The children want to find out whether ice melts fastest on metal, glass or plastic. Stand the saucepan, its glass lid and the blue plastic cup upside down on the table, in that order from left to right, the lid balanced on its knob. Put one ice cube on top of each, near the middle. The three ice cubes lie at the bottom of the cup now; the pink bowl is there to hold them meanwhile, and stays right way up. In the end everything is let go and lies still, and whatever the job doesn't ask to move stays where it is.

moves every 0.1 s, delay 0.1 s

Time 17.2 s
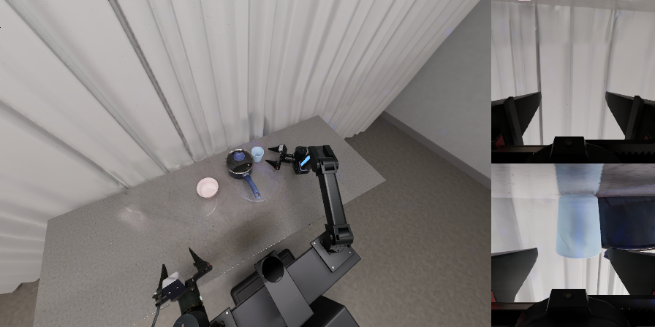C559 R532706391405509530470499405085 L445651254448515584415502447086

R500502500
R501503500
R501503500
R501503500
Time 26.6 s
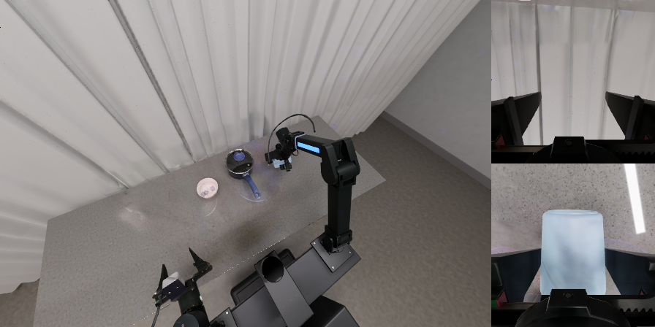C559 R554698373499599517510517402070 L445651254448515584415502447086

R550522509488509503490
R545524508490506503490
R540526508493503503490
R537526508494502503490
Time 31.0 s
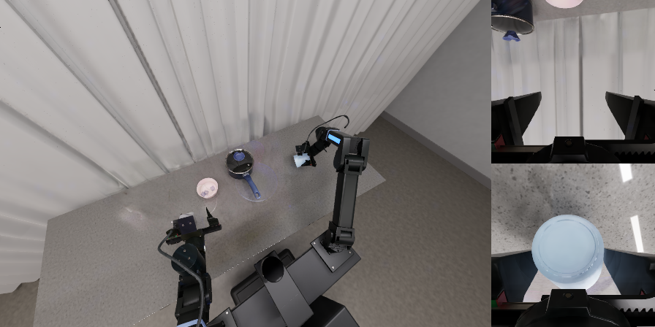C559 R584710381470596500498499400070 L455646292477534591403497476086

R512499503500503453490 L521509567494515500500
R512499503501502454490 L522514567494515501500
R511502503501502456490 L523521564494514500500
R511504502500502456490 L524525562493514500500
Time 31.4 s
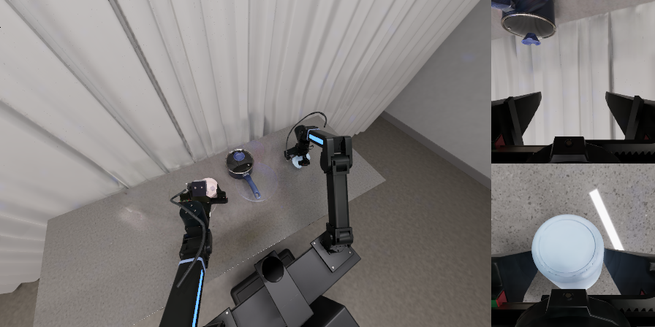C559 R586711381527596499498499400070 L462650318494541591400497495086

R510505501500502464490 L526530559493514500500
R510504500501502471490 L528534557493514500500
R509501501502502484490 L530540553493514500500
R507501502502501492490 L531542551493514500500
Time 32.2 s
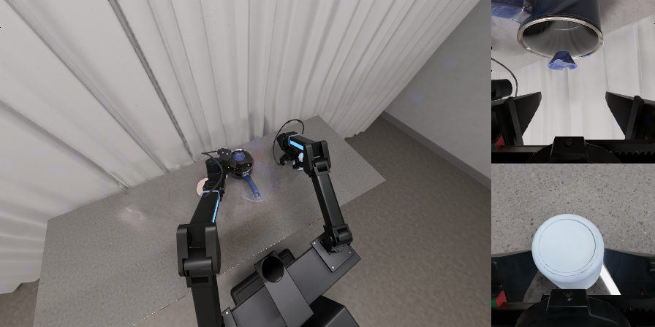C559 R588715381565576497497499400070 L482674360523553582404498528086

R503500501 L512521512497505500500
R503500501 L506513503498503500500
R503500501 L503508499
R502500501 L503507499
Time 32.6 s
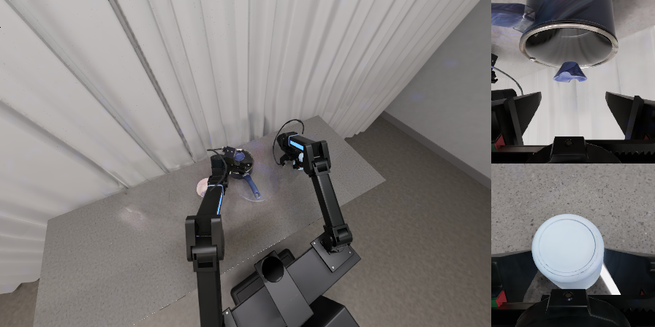C559 R589715381565576498497500400070 L486680365527556579406499533086

L502508499
L502508499
L502507500
L501504500
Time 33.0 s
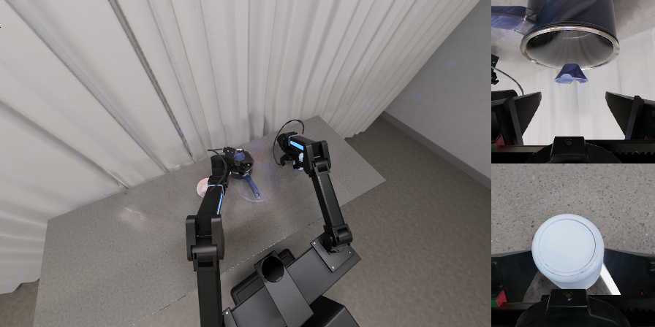C559 R589715381565576498496500400070 L486681365527556578406499534086

hold
hold
hold
R500500500500500500516 L505505508
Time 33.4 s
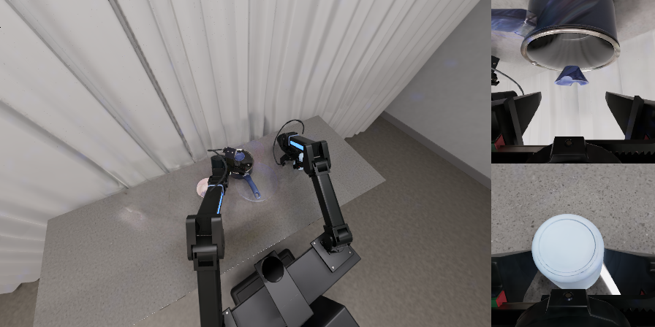C559 R589715382566575498496500400070 L486681365528556578406500534086

R500500500500500500516 L509510515
R497489501500500500512 L513516520
R494478501 L512518523
R489462501500500501500 L509516522
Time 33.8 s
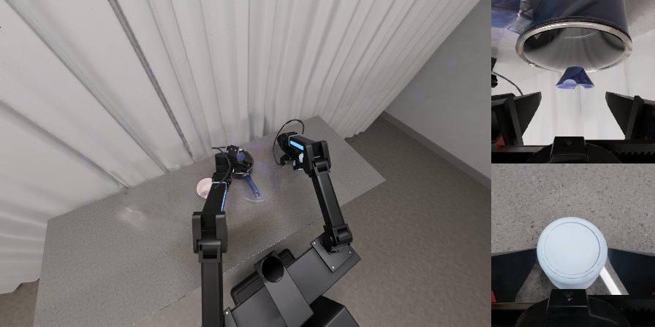C559 R589714381566575497496500400084 L490685371529556578406499535086

R486451501501500503500 L506516518
R487448500501503515500 L503513513499499500500
R490450498501506527500 L501510510
R494460499502507530500 L500506505499499500460
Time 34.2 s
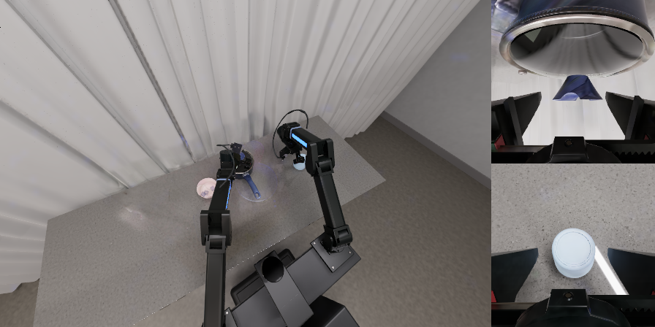C559 R584697382557582497494501400084 L493690378529556578406499535086

R496469499502505528500 L499503501499499500460
R494486498500502518500 L499501500500499500460
R493495498499500509500 L501501500500500499460
R495499498499499503500 L501501500500500499460
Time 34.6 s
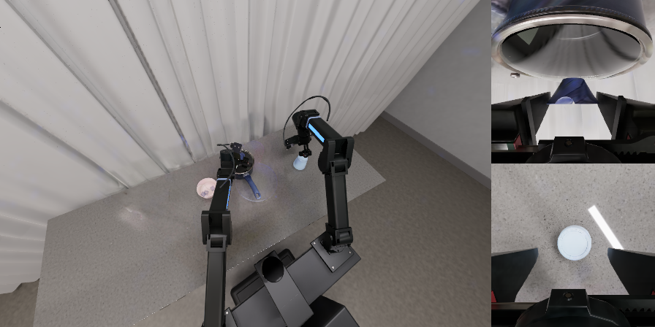C559 R585687382533594497486501401084 L493690379528556578406499535060

R495499499 L501501500500500499460
R495499500
R497499500
R497499500
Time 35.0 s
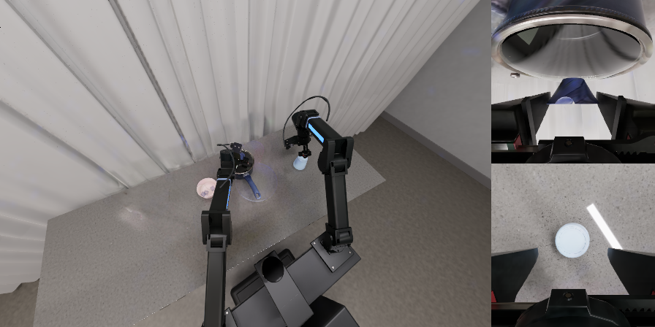C559 R584687382532595496486500401084 L493690379528556578406499535060

R498498500
R499498500
hold
hold
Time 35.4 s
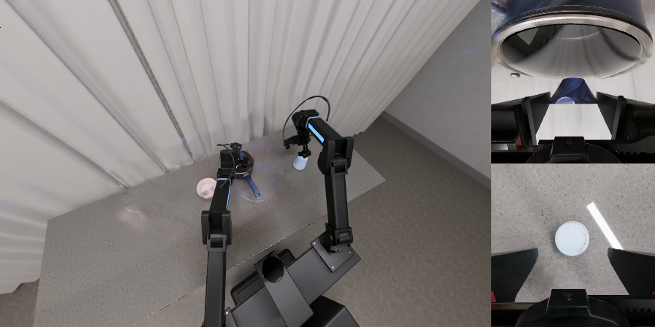C559 R583687382531595496487500401084 L493690379528556578406499535060

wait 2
R489493494502503505500 L501493499
R477485488503506510500 L501485499
R461474484507511516493 L500474498499499498490
R453469480508514520493 L499463497500499496490
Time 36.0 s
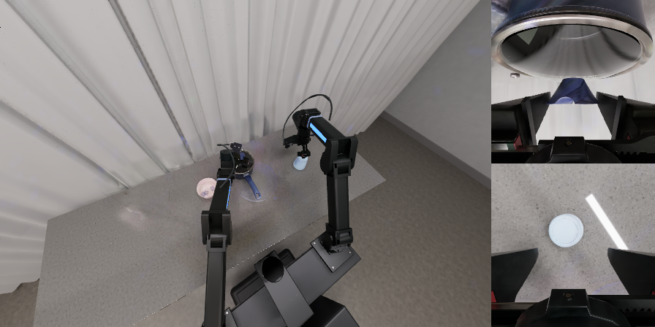C559 R579683378523597497483501402083 L493690378528557577406500534060

R448467478509516522491 L495452494503495488490
R447467479509517522494 L489443493507491480490
R449467480508517522492 L483440492509487473490
R448467480508517523494 L481440492510484469490
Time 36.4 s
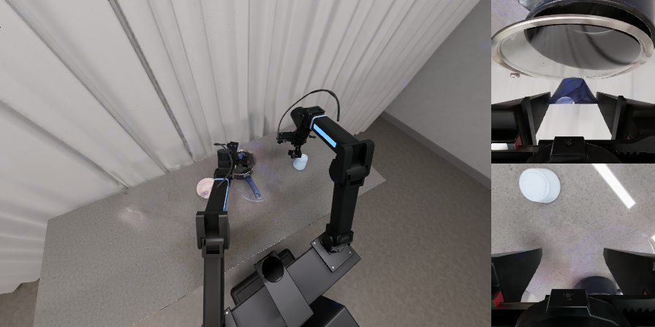C559 R560670369498600505465504406073 L493682373534554577406519527060

R448466480509517523492 L482447492510483467490
R448465481509517523495 L486453492510484467490
R448467483509516522492 L488461491510485467490
R448469483508516522494 L487465491510484467490
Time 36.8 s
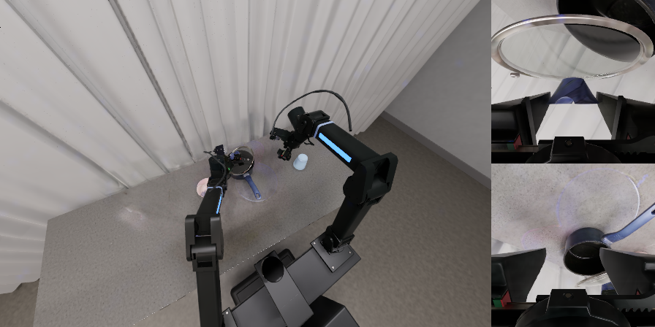C559 R541657359473595518447501415064 L488672367535537586417555509060

R448472484508515520492 L486467492510483466490
R449474485508515520495 L485466492510483466490
R449479486507514518500 L485466492511482467490
R451482487507514517500 L485466491511482467490
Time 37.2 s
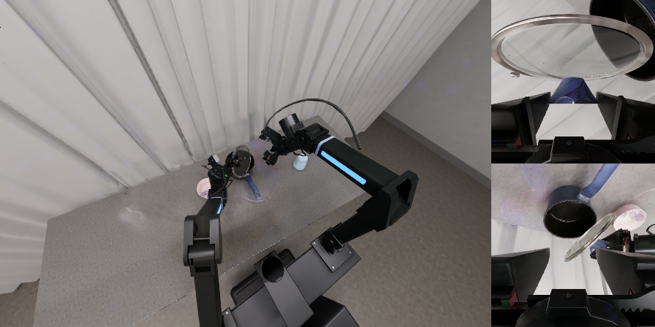C559 R521648350455584530435493424056 L485671362529522593447585497060

R452486488507513515500 L486467491511482466490
R452488489507513514500 L486468490511482466490
R461491493506511512500 L487469492510485472490
R470493496505509510500 L487470494509487479490
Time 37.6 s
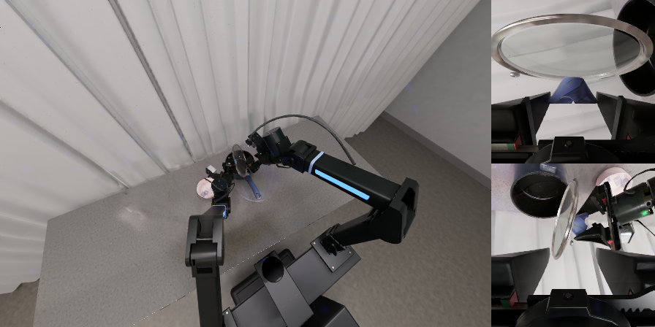C559 R503645342446574540429485431056 L482669357515509598486599493060

R485493503504506506500 L489471498508491489490
R494494506503504503500 L491474501507494496490
R499496507502503501500 L493476502507497499490
R499495507503503501500 L494477501506497501490
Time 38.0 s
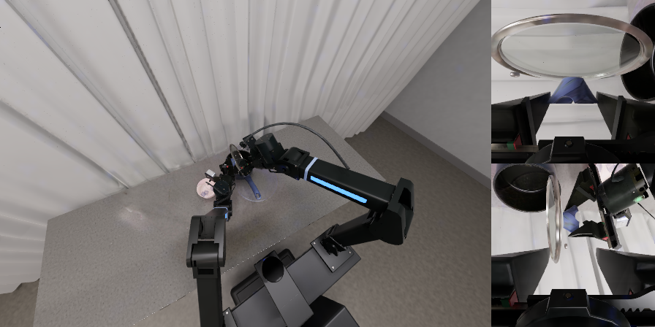C559 R498645340444570544427483434056 L481667356509506599501600494060

R499495506503502501500 L494477502506497501490
R499494506503502502500 L493478502506497501490
R499495505 L495482502505497501490
R499497503 L496489501503498501490
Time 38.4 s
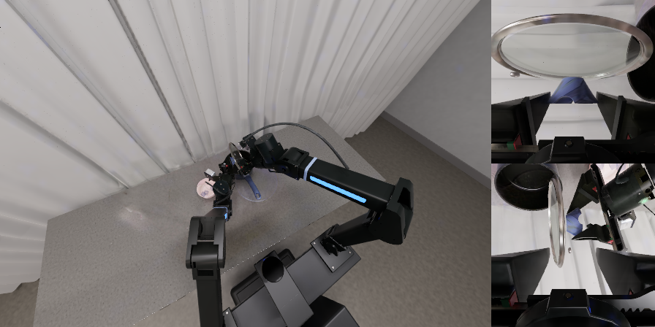C559 R498644341444569545426483435056 L480664356507502600501600498060

R500498502 L497494501
L499497500
hold
hold
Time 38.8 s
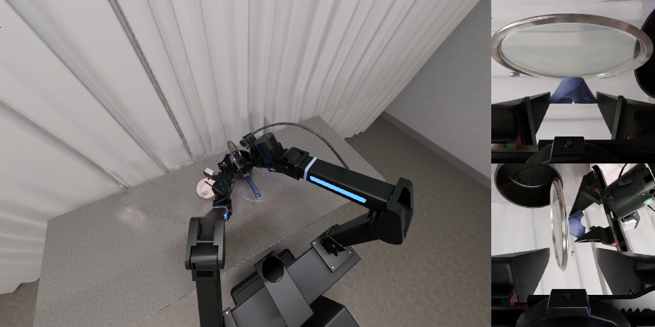C559 R498644342444569546426483435056 L479662356506501600500600499060

hold
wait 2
R497507504500500500480
R495513509500500500480
R491520513499500499485
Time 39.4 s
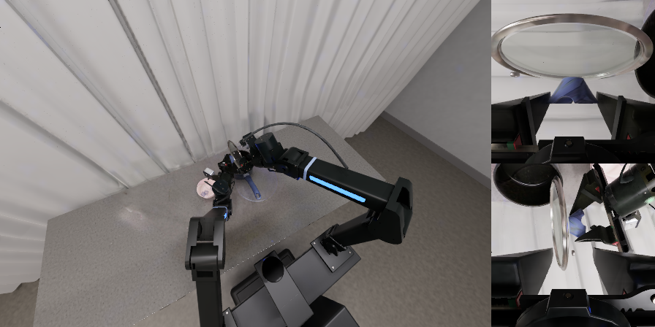C559 R497645343444568547425483435043 L479661356506500600500600500060

R489523514499499499495
R489518511
R491511509
R493504505501499501467
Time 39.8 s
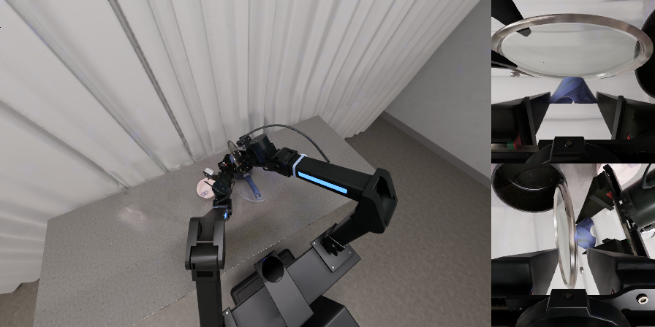C559 R494652348445570547424483437033 L479661356506500600500600500060

R496502502500499501467
R498501500500499500480
R499501500500499499494
R499502500500500499494
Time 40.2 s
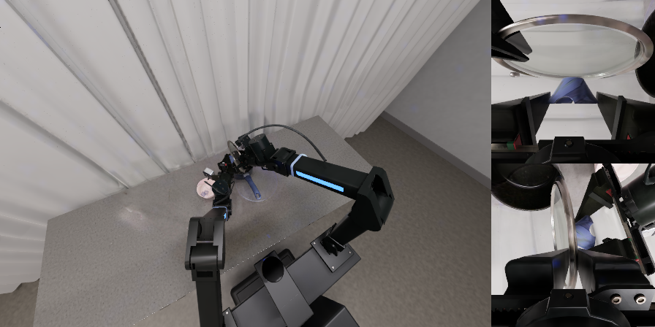C559 R493653349444569546425482436007 L479661356506500600500600500061

R500502500500500499494
hold
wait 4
L501501500500500501526
L501501500500500501526
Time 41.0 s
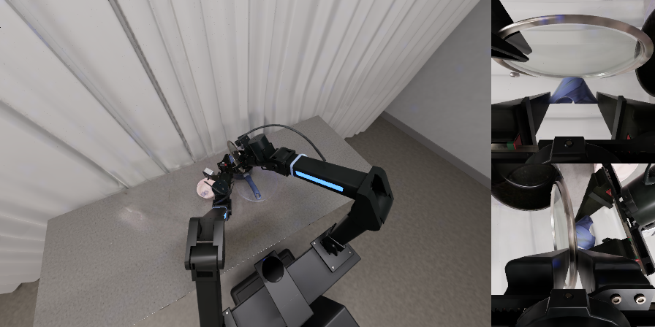C559 R492653349444569546426482436007 L479661356505500600500600500062

L501500500500500500522
R500496501 L497502501499500499505
R499495501 L496503501
R498495501 L496503500
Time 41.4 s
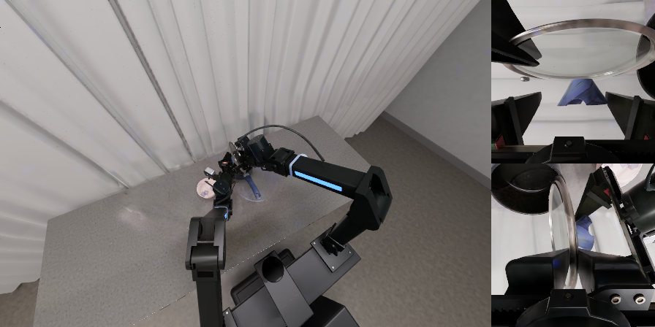C559 R493654348446570546425483436006 L480661356507499600499600501085

R498496501 L497504500
R503497503 L495504485
R507497506 L493504470
R515500507504497499495 L487499455498498506500
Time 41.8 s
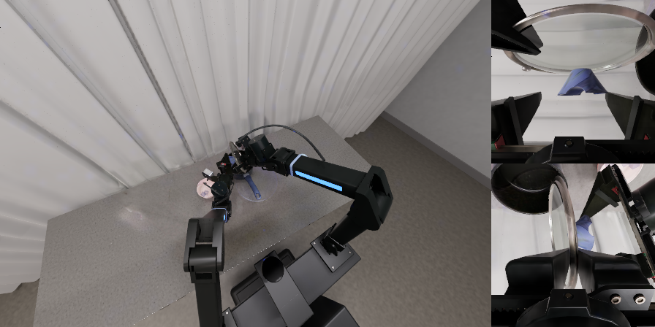C559 R494654349446570546425483436006 L478661353506500600500600500085

R520504507508494497495 L482493448498496512500
R529512504516487492495 L471486448494492524500
R534519502523481487495 L464481451491489534500
R538522501528477484495 L459482450487488539500
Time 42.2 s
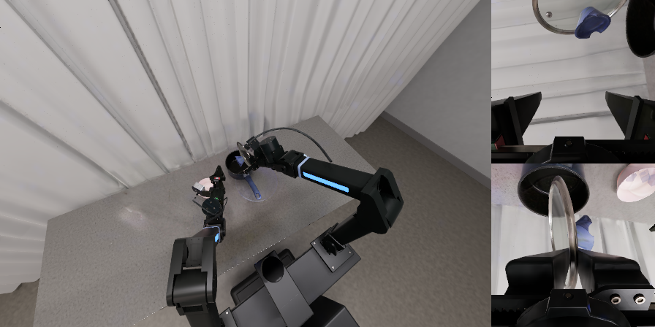C559 R506660351449570550429498429006 L469655333497504600481598496085

R538521502530475483495 L460489448483489540500
R537519503531475484495 L463495444480490540500
R536519503532475484495 L465498442478491539500
R536519502532474483495 L467502439476493538500
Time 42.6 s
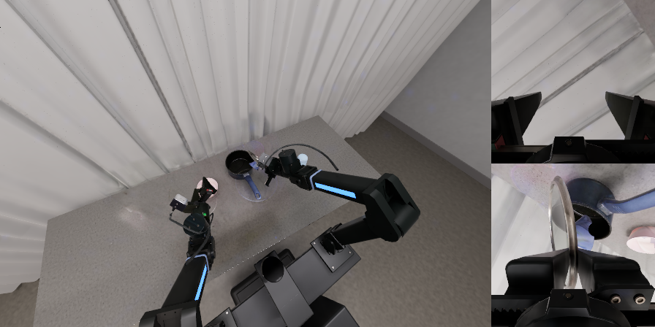C559 R524672351450565558455537419006 L454646313478514597440576475085

R536518502532474483495 L468503438474494537500
R535518502532473483495 L472507436471495536500
R535519501531473483495 L474509435470496535500
R534519500531473483495 L481512446473497528500
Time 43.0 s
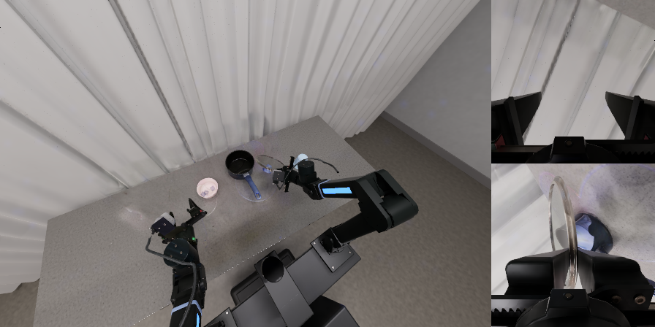C559 R542683351448557564490571430006 L441643290460525588418532453085

R534519499532473483495 L487512459477499521500
R526521498528475486495 L495511478486501511500
R519523497523478489495 L499509491493501504500
R505526496515484495495 L502508499497501500500
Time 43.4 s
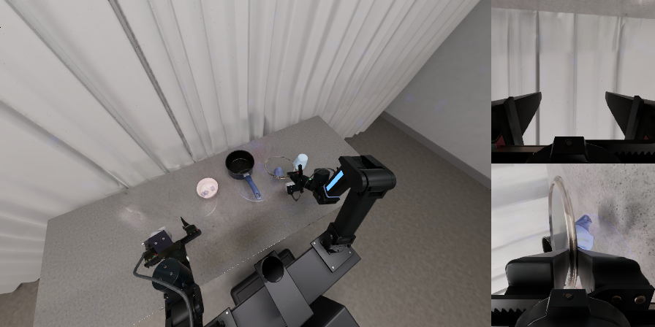C559 R557695352443548566523587457006 L436644277450532580415501447085

R497528497509490499495 L502505500
R492521497505493502495 L503504500
R492514496503494503495 L503504500
R492506496502495503495 L502504500
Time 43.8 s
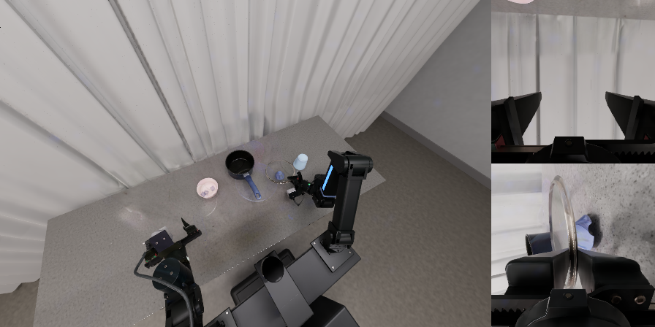C559 R559706352441546566532589467006 L436645276450533580415500447085

R492503494500496503495 L501502500
R492500494500496504495
R492499494499496504495
R493498494499496504495
